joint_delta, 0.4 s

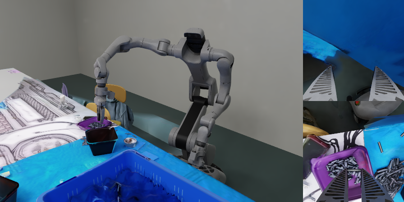R joints 68 -65 -144 -80 -27 47 39, 507 -452 64, 12 -2 -99, 41 91 3, 38. L joints 68 -1 0 -101 -1 53 -1, 425 208 -239, 49 -4 -87, -1 -100 4, 119. Base. Camera 1738 773 826, -79 -51 -34, -54 84 0

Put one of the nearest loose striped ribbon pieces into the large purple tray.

R468458508490544397534498
